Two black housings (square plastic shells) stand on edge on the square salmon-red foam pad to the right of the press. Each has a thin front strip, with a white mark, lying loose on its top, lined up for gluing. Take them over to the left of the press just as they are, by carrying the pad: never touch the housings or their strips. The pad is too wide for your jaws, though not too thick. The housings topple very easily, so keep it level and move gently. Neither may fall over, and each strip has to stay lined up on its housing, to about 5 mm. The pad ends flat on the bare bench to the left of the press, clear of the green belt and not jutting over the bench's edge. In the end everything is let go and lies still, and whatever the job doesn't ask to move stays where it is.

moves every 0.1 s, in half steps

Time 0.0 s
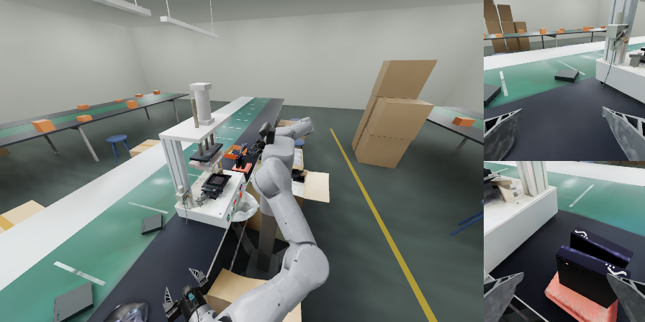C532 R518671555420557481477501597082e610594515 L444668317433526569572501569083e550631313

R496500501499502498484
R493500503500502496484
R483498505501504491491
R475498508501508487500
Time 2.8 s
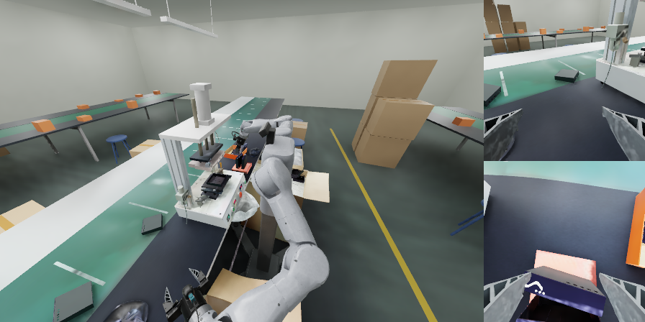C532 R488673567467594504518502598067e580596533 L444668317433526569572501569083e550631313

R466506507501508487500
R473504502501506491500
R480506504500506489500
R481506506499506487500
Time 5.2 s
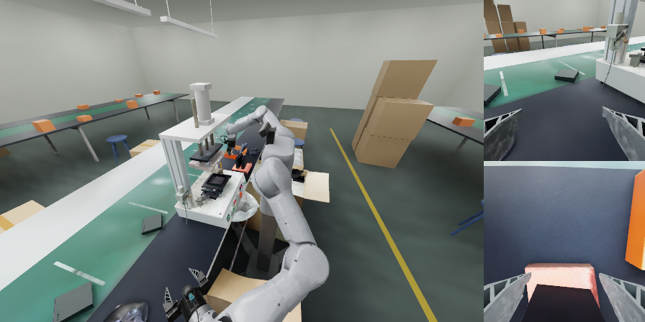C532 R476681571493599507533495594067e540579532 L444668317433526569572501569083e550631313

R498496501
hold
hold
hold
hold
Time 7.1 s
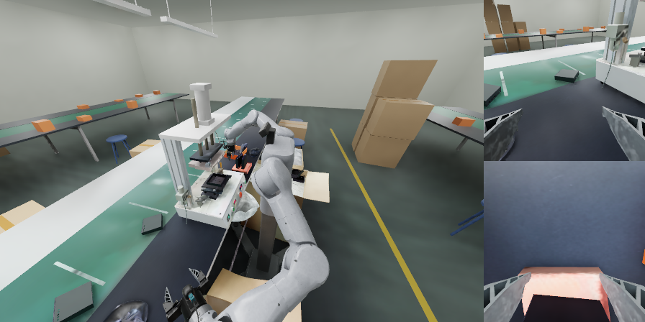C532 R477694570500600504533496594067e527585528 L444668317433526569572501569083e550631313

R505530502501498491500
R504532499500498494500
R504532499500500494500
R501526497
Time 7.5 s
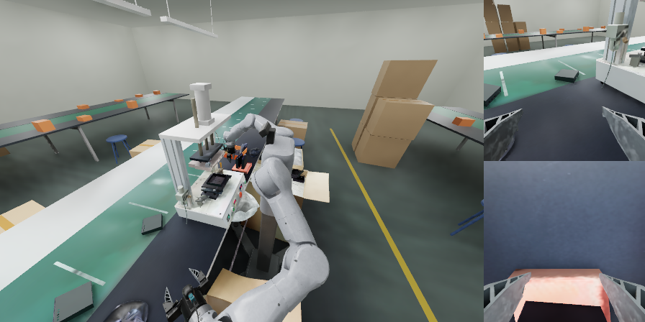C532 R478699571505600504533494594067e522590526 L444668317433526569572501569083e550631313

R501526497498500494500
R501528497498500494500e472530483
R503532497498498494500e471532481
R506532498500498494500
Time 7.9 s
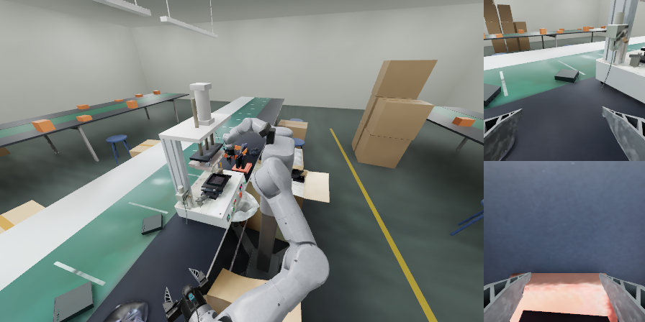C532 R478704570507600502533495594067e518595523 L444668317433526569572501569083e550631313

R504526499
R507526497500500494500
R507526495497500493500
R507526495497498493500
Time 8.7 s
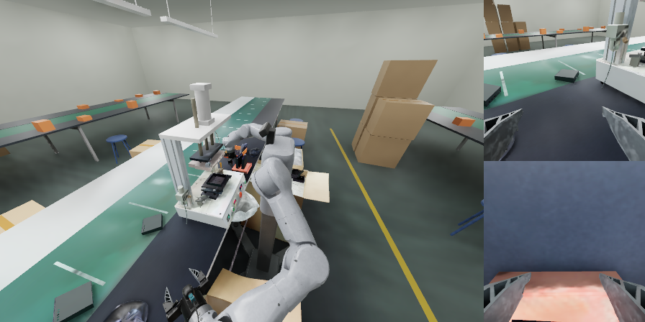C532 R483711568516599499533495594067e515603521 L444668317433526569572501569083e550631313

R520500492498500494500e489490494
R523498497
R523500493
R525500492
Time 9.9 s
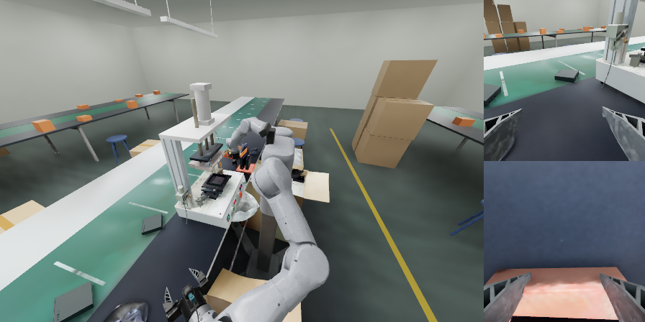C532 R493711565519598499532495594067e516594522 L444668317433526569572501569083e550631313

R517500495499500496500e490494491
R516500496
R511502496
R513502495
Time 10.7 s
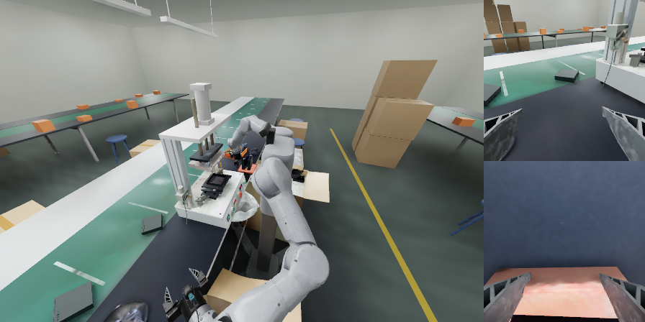C532 R497711563520598499532495595067e515591521 L444668317433526569572501569083e550631313

R513500499e493498494
R513502499e491498493
R514500497
R512500493
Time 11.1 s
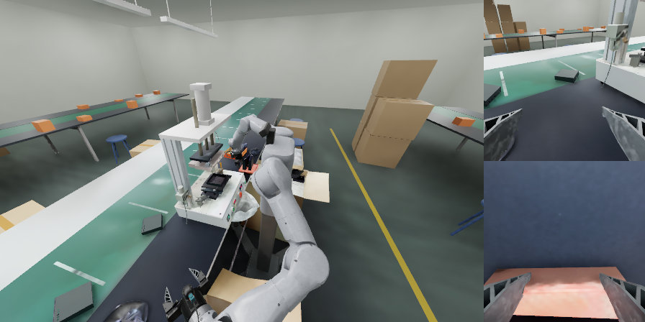C532 R499711563520598499532495595067e515590520 L444668317433526569572501569083e550631313

R509500496
R507500497
R508502499
R506502500
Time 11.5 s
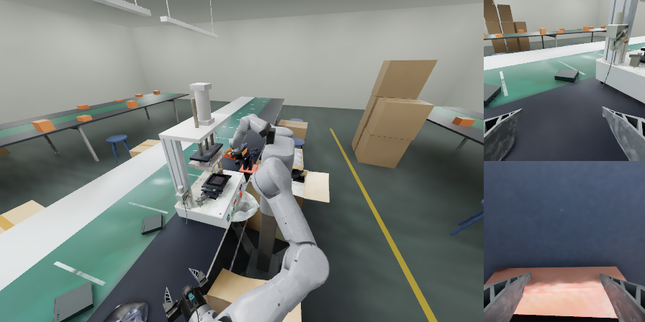C532 R500711563520598499532495595067e515589520 L444668317433526569572501569083e550631313

R504502500
R504500500
R504500500
R504502500
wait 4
R498500501
R495498504
R490492513499502503500
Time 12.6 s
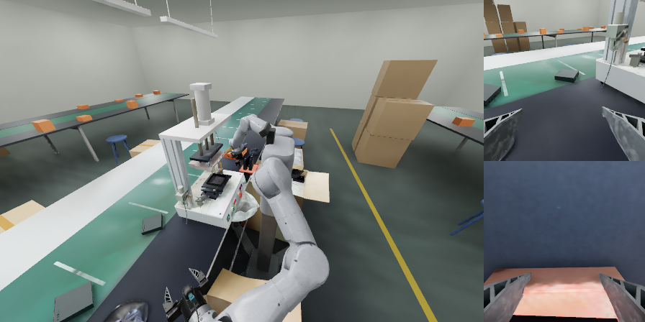C532 R500711563521598498532495595067e515589521 L444668317433526569572501569083e550631313

R487488520500504504500
R487486527500504506500
R491492516
R497490519500504506500
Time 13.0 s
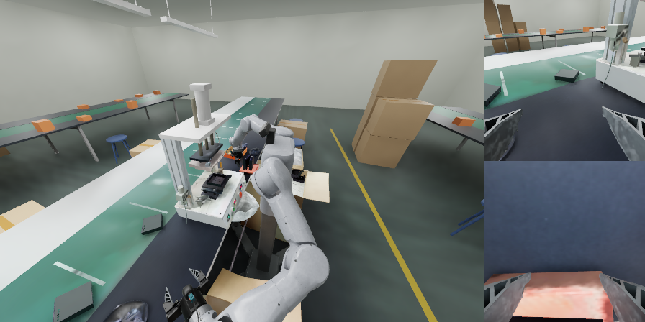C532 R499709567518598498535496594067e516590522 L444668317433526569572501569083e550631313

R499488520499506509500
R498482527499508509500
R496482527499508509500
R497482529500508511500
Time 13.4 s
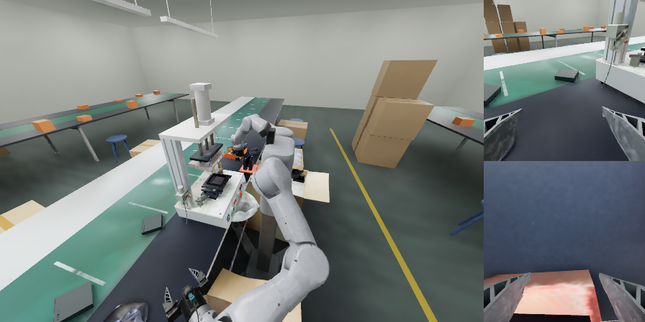C532 R499706571512599496540499592067e519590524 L444668317433526569572501569083e550631313

R500486528500514511500
R505488528499522509500
R506490526497522508500
R506492526497526510500
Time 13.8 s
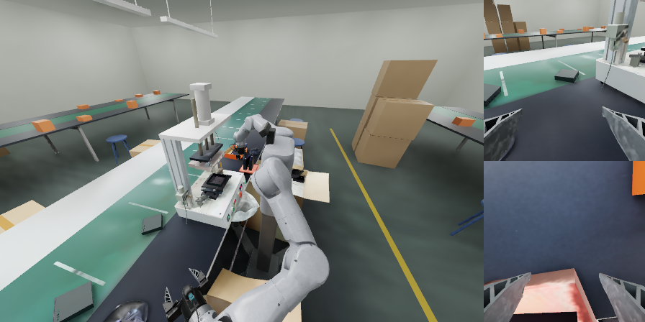C532 R501704577506600493553502585067e524591527 L444668317433526569572501569083e550631313

R508494525497532510500
R507496519499524507500
R508496520499522507500
R506494521497528508500e511514506
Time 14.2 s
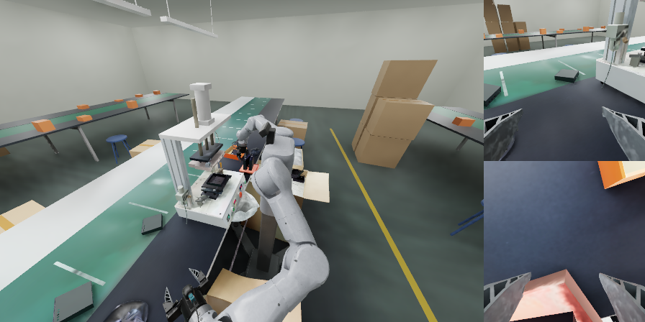C532 R503703580499600491568507573067e528592529 L444668317433526569572501569083e550631313

R506496521498522505500e506514504
R511498522498522505500
R509496522497530508500
R510496520498524505500
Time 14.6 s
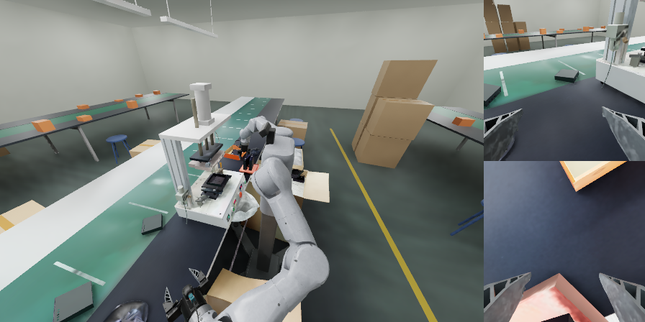C532 R505703585494599489580511559067e531595531 L444668317433526569572501569083e550631313

R510496520499522507500
R509496522498530512500
R511498517499522507500
R516498507497516510500
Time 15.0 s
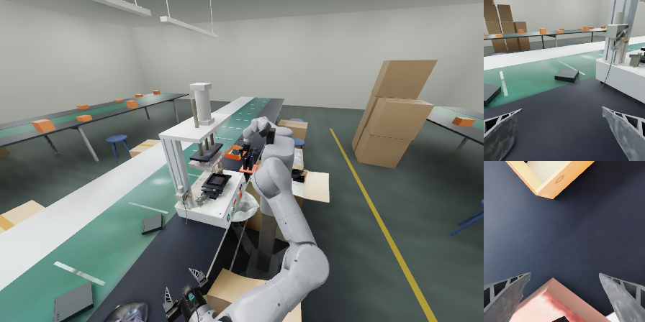C532 R508703588487599489588516545067e536596532 L444668317433526569572501569083e550631313

R516498502498520516500e554484517
R520500503498520516500e563484518
R512498497496518521500
R516498496497516520500
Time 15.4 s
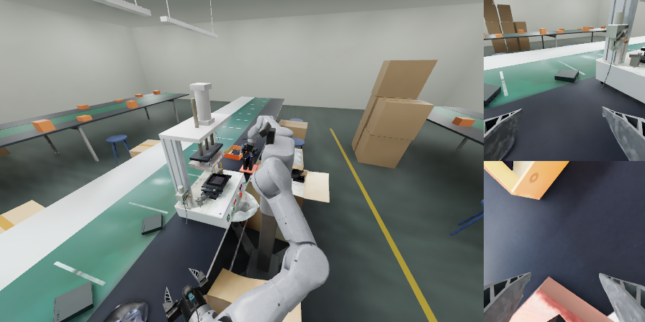C532 R513703588476596490591526533067e546593535 L444668317433526569572501569083e550631313

R521500494497514519500
R519498493498512516500
R519500494498512516500e567498506
R519500494497514519500e577504504
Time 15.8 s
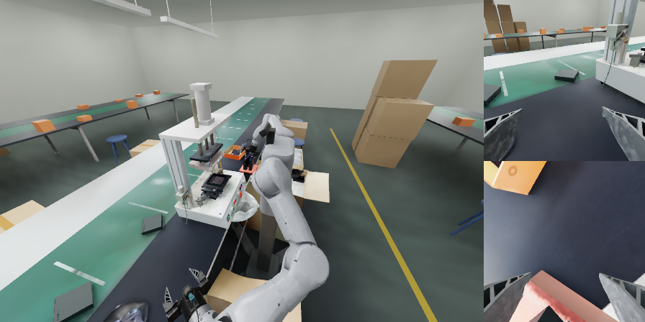C532 R518704586466593491590536525067e556592536 L444668317433526569572501569083e550631313

R516498496498516522500
R515498494498514518500
R515498494497514519500
R516498496497514520500
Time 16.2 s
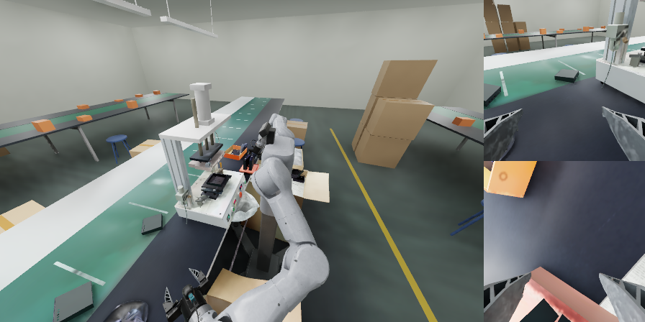C532 R523705585454588493587547516067e567593536 L444668317433526569572501569083e550631313

R522500496499514520500
R516500496498512516500
R517500495498510516500
R517498495498512518500
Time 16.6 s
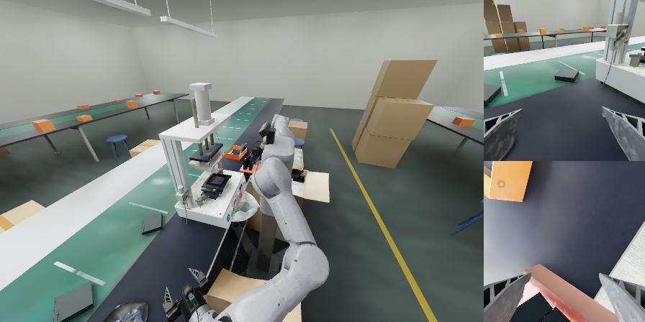C532 R527705584443582496581558507067e572594535 L444668317433526569572501569083e550631313

R527504493498514516500
R521502494499512513500
R522502496499512513500
R523502493498512516500
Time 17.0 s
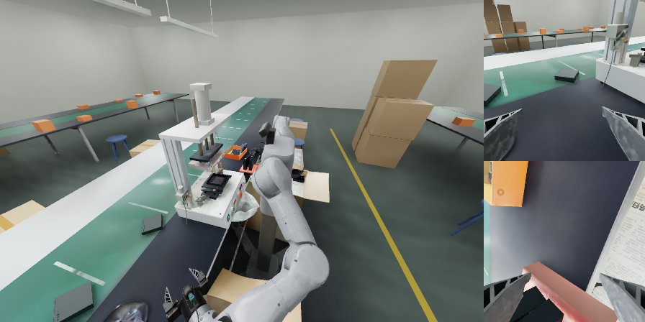C532 R532705583434575501575566500067e574595535 L444668317433526569572501569083e550631313

R527504493498514516500
R526506496499512513500
R525504492500510515500
R525504492498512518500
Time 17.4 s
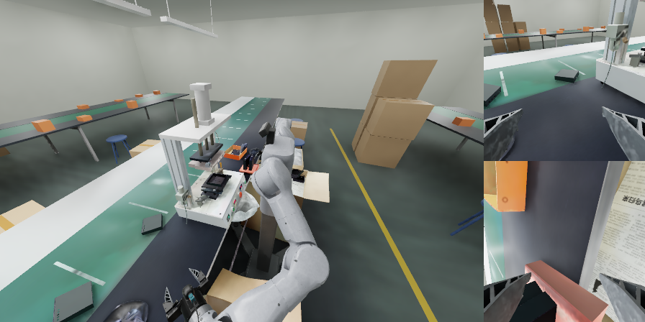C532 R537706581426567506567574493067e578598534 L444668317433526569572501569083e550631313

R529506491498514518500
R523504493499512513500
R516504487501508514500
R510504481503504518500
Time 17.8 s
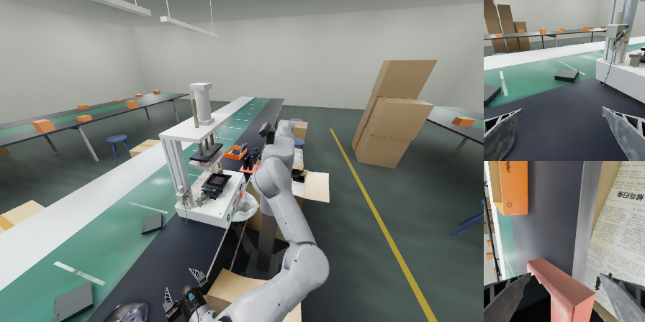C532 R541707578420559510558581488067e583603532 L444668317433526569572501569083e550631313

R507506475502504521500
R502502484504506520500
R499502481505504517500
R497502477505502517500
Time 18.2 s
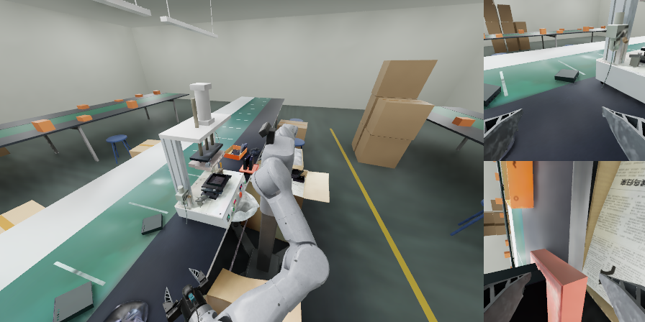C532 R542708573414549513548587489067e589609528 L444668317433526569572501569083e550631313

R495502476506502519500
R495502476506502519500
R495500483504502516500
R496500484504502516500
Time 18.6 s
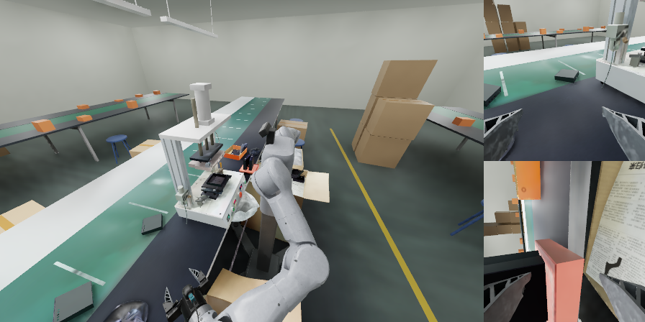C532 R543709568409539514538592491067e593615525 L444668317433526569572501569083e550631313

R495498483506500515500
R495500483504502516500
R496500484504502516500
R497502486505502513500
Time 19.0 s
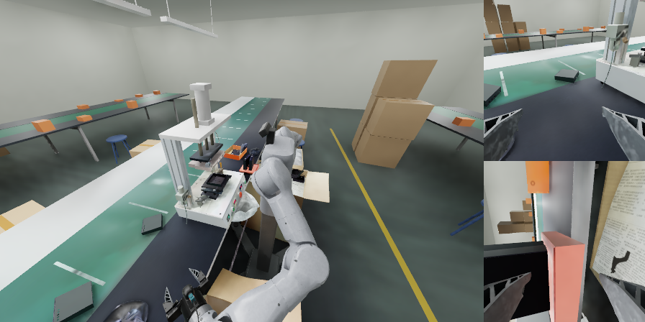C532 R542709563406529515528596493067e595621521 L444668317433526569572501569083e550631313

R497502486504500511500
R498500490503500507500
R497500493503502507500
R496498491504500509500e513522478
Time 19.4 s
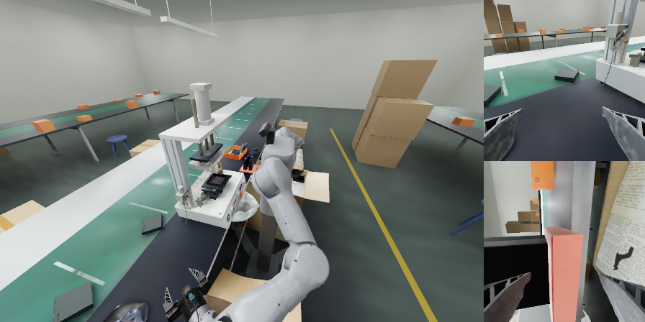C532 R542710560404524515523597495067e597625518 L444668317433526569572501569083e550631313

R496500491501500508500e513524478
R501498497501504508500
R500500496503502507500
R499498496503500507500
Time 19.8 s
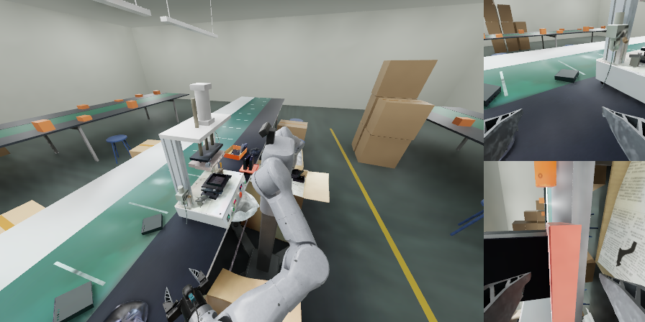C532 R542710559403519516519598496067e598629515 L444668317433526569572501569083e550631313

R496498495503500507500
R498500494502502506500
R497500493502502506500
R497498493503500507500e507518480
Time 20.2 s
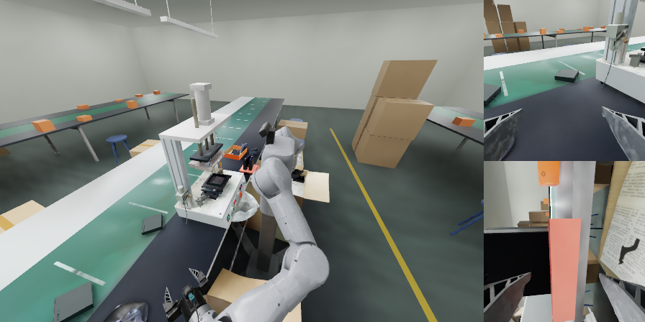C532 R542711556402516516515599496067e598631513 L444668317433526569572501569083e550631313

R498498494502500506500e507520480
R499496503503504507500
R500500496502502506500
R496498495502500506500
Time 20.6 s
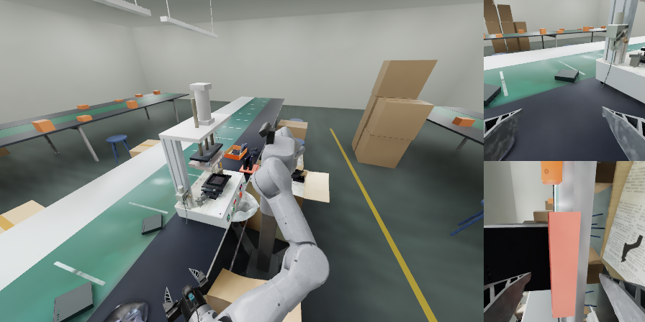C532 R542711555402512516512599497067e599634510 L444668317433526569572501569083e550631313

R497498497
hold
hold
hold
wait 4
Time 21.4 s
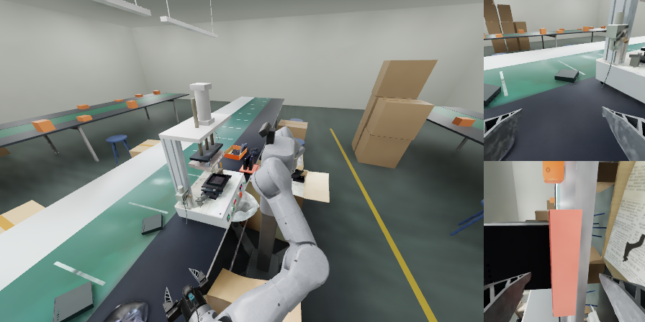C532 R542711555402511516511599498067e598635510 L444668317433526569572501569083e550631313

R494500502501500502480
R490500502501500504480
R484500502502502506489
R482502503
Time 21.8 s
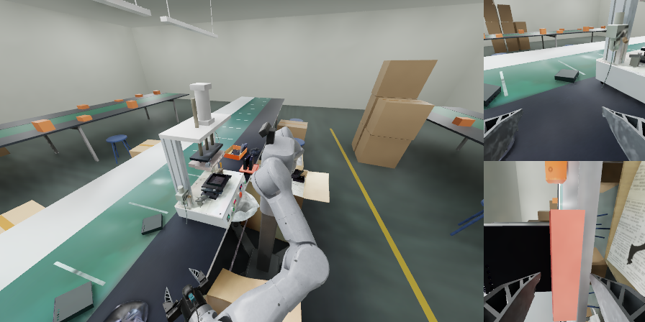C532 R540711556402508517508600499048e597637509 L444668317433526569572501569083e550631313

R482502503500500504500
R484502504e493520488
R484500504500500504500e494518485
R492496507502504506500
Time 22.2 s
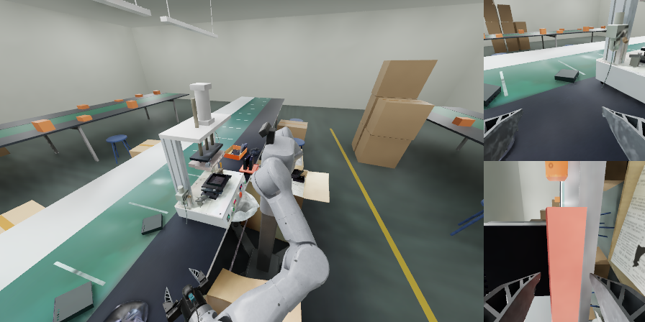C532 R537711556401506516506600499048e596640507 L444668317433526569572501569083e550631313

R493498505
R491500504501502504500
R489500504
R488500503
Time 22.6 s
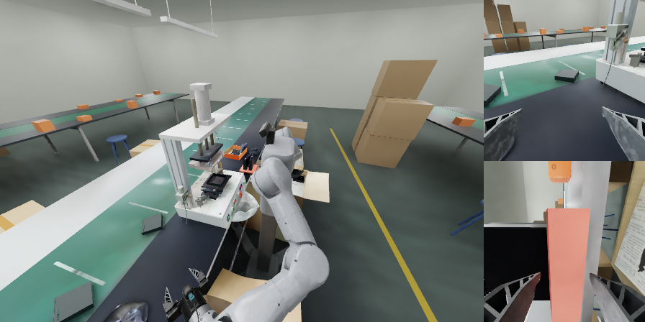C532 R535711556402504517504600500048e594642507 L444668317433526569572501569083e550631313

R490500502499500503500
R490500502e492514490
R490500502500500504500
R492498507
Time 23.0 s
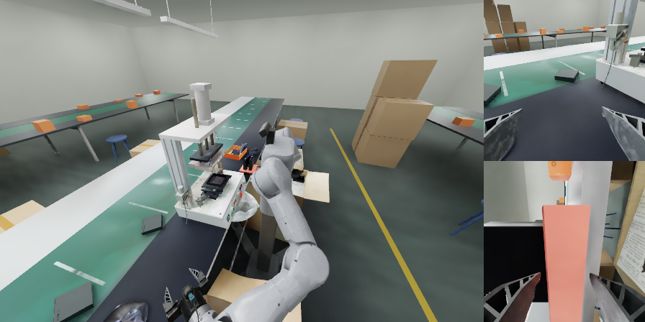C532 R533711557401502516502600500048e593643506 L444668317433526569572501569083e550631313

R491500506
R490500502
R490500502501500502500
R490500502e488514492
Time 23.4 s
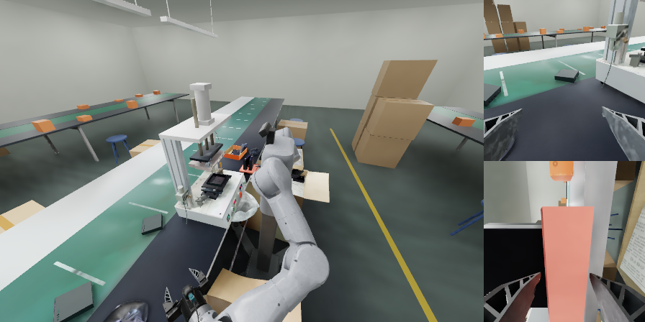C532 R532711557401501516501600500048e592644506 L444668317433526569572501569083e550631313

R494500502
R500498506
hold
hold
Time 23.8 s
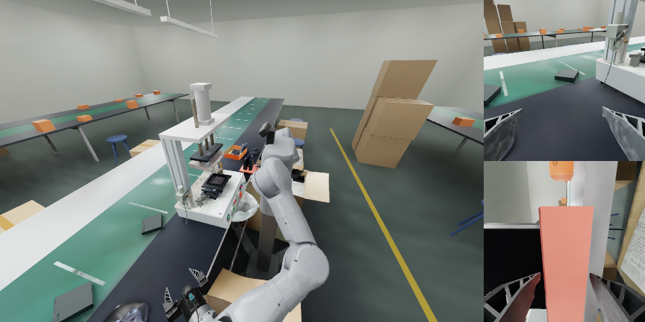C532 R531711557401501517501600500048e591645505 L444668317433526569572501569083e550631313

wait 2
R500500500501500502494
R500500500501500502494
R497502499498500501489
R499500498500500500489
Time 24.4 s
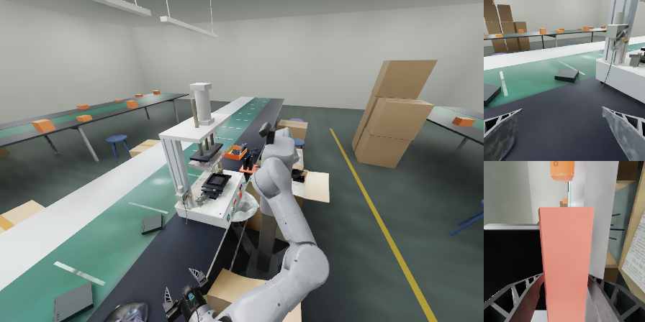C532 R531711557401500517500600500037e591646505 L444668317433526569572501569083e550631313

R502500499500500500489
R503500501500500500489
R501498502500500500489
R498498501500500500489
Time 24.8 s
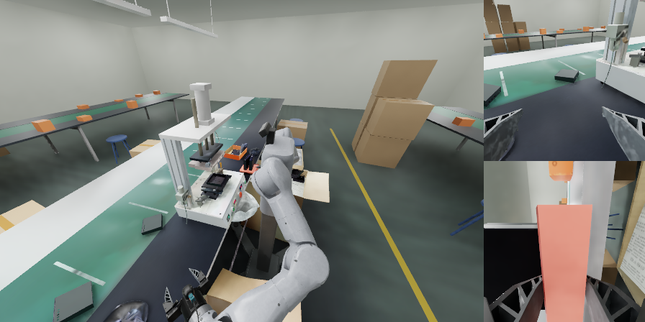C532 R531711557401500517500600500030e591646505 L444668317433526569572501569083e550631313

R498498501500500500489
R499498503500500500494
R499498503501500502494
R501498502501500502494
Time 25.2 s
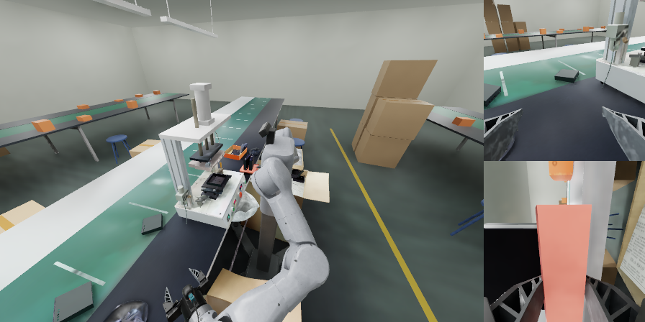C532 R531711557401500517500600500030e591646505 L444668317433526569572501569083e550631313

R498498501500500500504
hold
hold
hold
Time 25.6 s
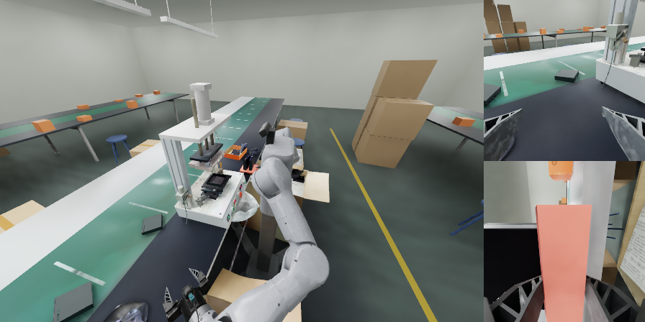C532 R531711557401501517501600500030e591646505 L444668317433526569572501569083e550631313

hold
R500496500501500502490 L500500500500500500483
R500494500 L500500500500500500483
R499484496 L500500500500500500490
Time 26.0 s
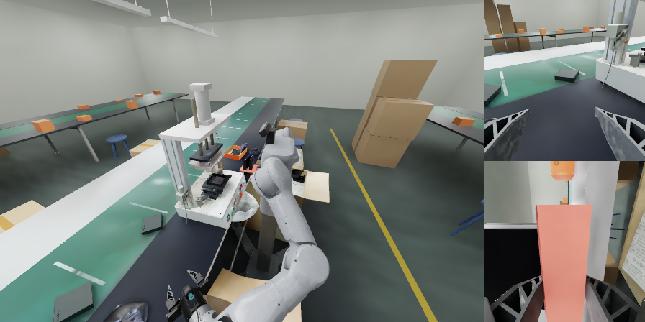C532 R531710557401500517500600500030e592645505 L444668317433526569572501569067e550631313

R499476492
R502472488499496498490 Le500482489
R503474486 Le502478488
R503472486e536472494 L503504501
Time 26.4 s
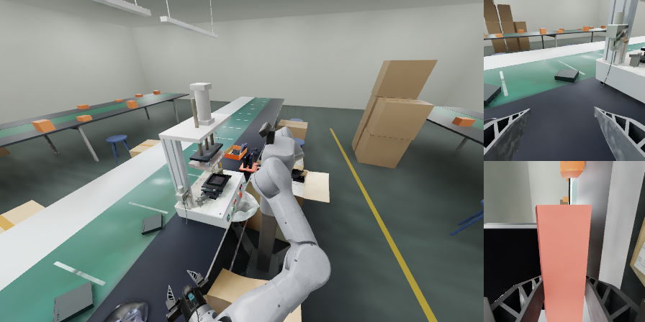C532 R530705555401500515500600500030e599639506 L445668317433527569572501569066e551629312

R503472486500496500490e533476491
R505482491
R502486488
R500480485497496499490
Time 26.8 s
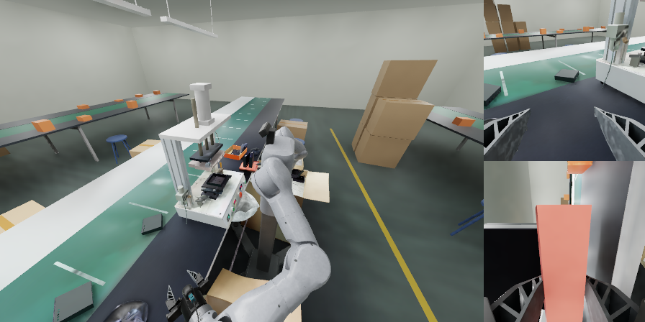C532 R530700553401500514500600500030e604635505 L445668317433526569572501569066e551629312

R500472485 Le500482489
R501474487499496498490 Le500480489
R500474485e524478490 L503504501
R500474485500496500490e523480489
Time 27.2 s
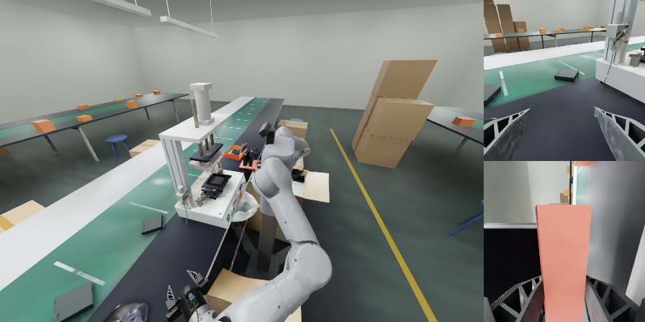C532 R530695551401500511500600500030e608629505 L445668317433527569572501569066e551627311

R504480488
R503484486499498498490
R500480485499496498490
R500476483
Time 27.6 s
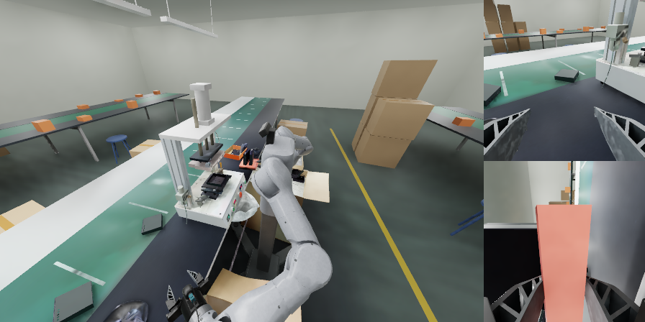C532 R530691548400500509500600500030e611625504 L445668317433526569572501569066e551626310

R500476483500496500490 Le499484492
R500476483 Le499484492
R500474485500496500490e517480489 L503504501
R500474483500494500490e517482489
